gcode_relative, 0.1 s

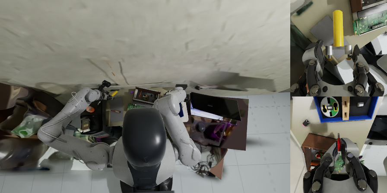R 370 -259 116, 1 1 -100, -100 -7 -1, 7. L 434 272 199, 20 -37 -91, -51 -83 23, 59. Camera 70 -22 1280, 31 0 -95, -5 -100 -2

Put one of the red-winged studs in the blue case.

T1 G91 G1 X-5.1 Y-10.6 Z-11.0 A-0.1 B0.1 C0.0 S0.0
T2 G91 G1 X0.0 Y0.0 Z0.0 A0.0 B0.0 C0.0 S18.2
